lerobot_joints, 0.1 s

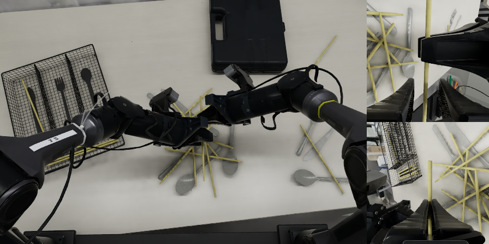R joints 12 103 -52 67 55 -34, 289 -68 133, 1 78 -63, -1 -63 -78, 4. L joints -38 106 -55 -81 39 28, 239 -62 132, 0 -78 -63, -1 -63 78, 31. Camera -2 0 849, 37 -3 -93, -3 -100 2
{"right_j1.pos": 12.3, "right_j2.pos": 103.2, "right_j3.pos": -52.0, "right_j4.pos": 67.4, "right_j5.pos": 55.3, "right_j6.pos": -34.5, "right_grip.pos": 4, "left_j1.pos": -38.1, "left_j2.pos": 105.7, "left_j3.pos": -55.2, "left_j4.pos": -81.5, "left_j5.pos": 38.6, "left_j6.pos": 27.7, "left_grip.pos": 31}

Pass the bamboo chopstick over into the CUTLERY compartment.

{"right_j1.pos": 12.3, "right_j2.pos": 103.2, "right_j3.pos": -52.0, "right_j4.pos": 67.4, "right_j5.pos": 55.3, "right_j6.pos": -34.5, "right_grip.pos": 0, "left_j1.pos": -38.1, "left_j2.pos": 105.7, "left_j3.pos": -55.2, "left_j4.pos": -81.5, "left_j5.pos": 38.6, "left_j6.pos": 27.7, "left_grip.pos": 30}
